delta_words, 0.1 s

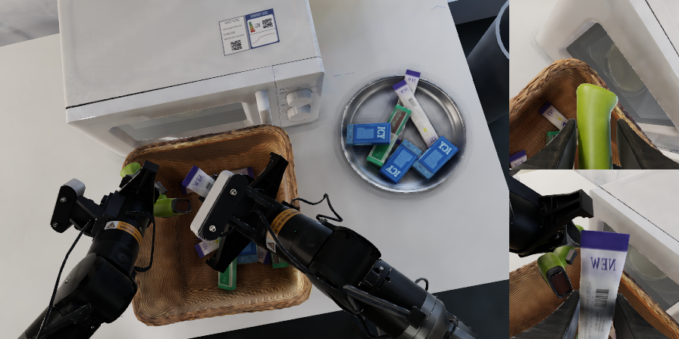R -111 573 91, -71 55 44, 52 -2 86, 27. L -240 633 115, -8 74 67, 52 -54 66, 31. Camera 889, -10 97 21, 100 10 0

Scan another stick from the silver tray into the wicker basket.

R down 1 near 11 tipaway 1 cw 1 close 3 L right 0 tipaway 0 close 31
